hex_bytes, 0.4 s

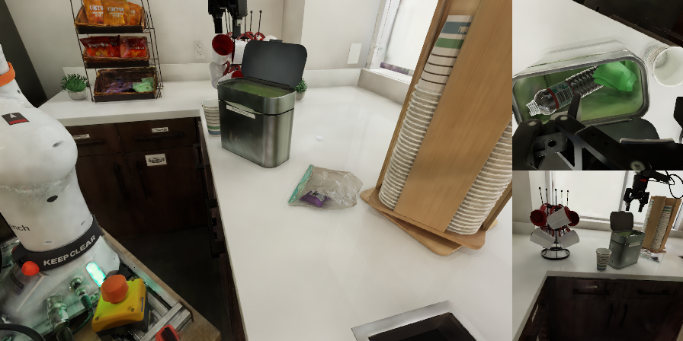R -77 59 771, -1 100 0, -60 0 80, 89. Camera 406, 1 54 84, 100 -2 0

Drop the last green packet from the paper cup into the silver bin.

8017F77FD800800800000
